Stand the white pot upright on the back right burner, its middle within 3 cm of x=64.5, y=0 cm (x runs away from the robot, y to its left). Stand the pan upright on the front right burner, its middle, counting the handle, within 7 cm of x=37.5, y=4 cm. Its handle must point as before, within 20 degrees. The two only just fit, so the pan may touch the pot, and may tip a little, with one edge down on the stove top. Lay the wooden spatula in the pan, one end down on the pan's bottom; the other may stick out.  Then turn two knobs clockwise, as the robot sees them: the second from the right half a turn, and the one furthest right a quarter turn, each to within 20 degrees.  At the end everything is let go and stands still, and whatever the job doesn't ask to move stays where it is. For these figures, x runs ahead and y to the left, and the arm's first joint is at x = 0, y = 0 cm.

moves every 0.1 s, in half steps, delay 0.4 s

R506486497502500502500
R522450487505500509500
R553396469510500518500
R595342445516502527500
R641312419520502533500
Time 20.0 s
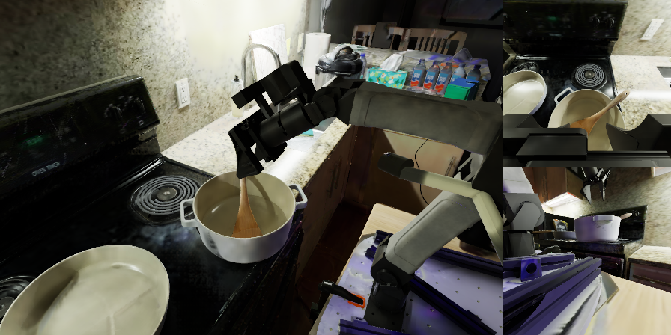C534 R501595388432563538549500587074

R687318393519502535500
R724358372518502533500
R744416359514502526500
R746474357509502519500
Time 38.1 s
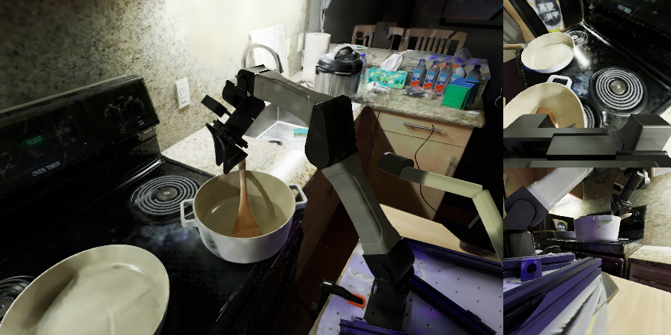C534 R483616415439569460455511588050

R490520497
R490516499
R488514496
R487514494
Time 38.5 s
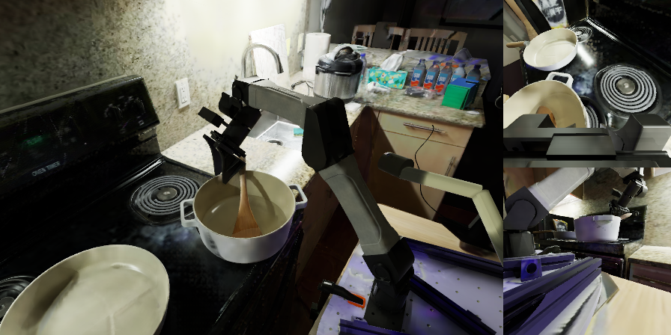C534 R482621413442568456452515586050

R488506496
R490496499
R494490501
R498488502
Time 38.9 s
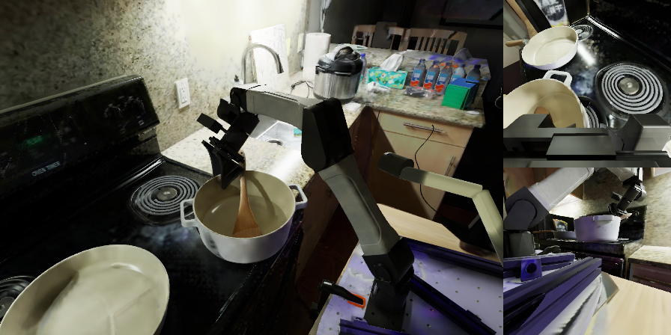C534 R481626412442568454451516586050

R500486500
R500484500
R500484500
R502486500
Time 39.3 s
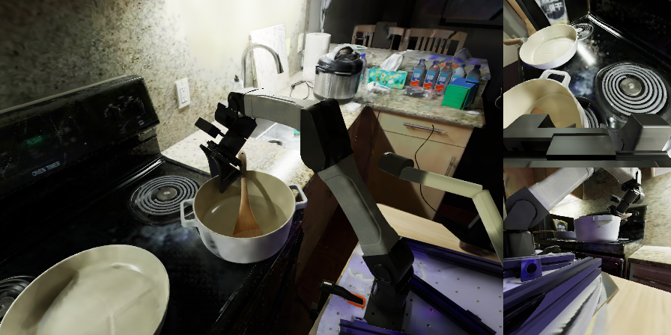C534 R479628411442568454451516586050

R500486500
R502486500
R502486500
R500488500
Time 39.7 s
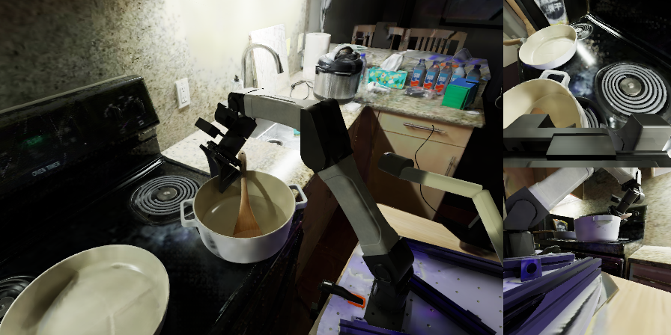C534 R479628411442568454451516586050

R500490500
R502496502
hold
hold
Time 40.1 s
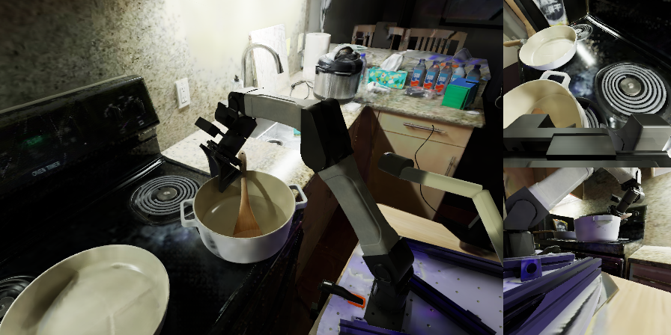C534 R479627411442568455452516586050

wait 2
R500502500500498498460
R500502500500498498460
R500502500500498498463
R500508502500498498485
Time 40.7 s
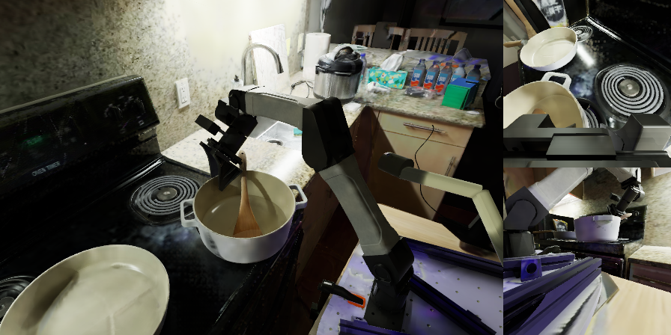C534 R479626411441567455452515586050

R495508507502500500493
R495508507502502500493
R495508507502502500493
R495508507
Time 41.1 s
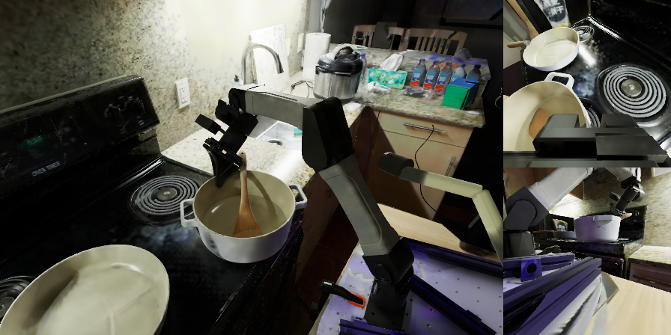C534 R480625410442567454451516586007

R495508507
R495508507
R495508507
R495508507
R495508507
R495496507
R495486509
R494478513502506500493
R494470513502508500493
R496466516500512502493
R495462520500516502494
R494462525500524502494
